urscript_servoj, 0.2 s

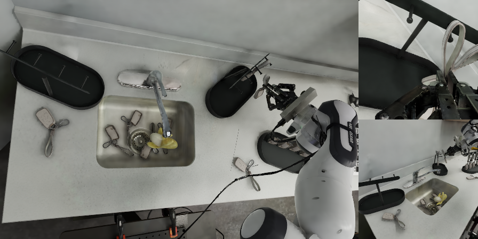R joints -34 48 -15 -75 77 119 36, 696 -448 321, 75 33 -58, 63 -63 45, 9. Camera 441 204 1018, 15 -36 -92, -4 -93 36
servoj([-0.5913, 0.8342, -0.2608, -1.3016, 1.3443, 2.0735, 0.6338])
rq_move(229)

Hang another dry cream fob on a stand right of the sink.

servoj([-0.5937, 0.8833, -0.2597, -1.2410, 1.3431, 2.0739, 0.6940])
rq_move(255)
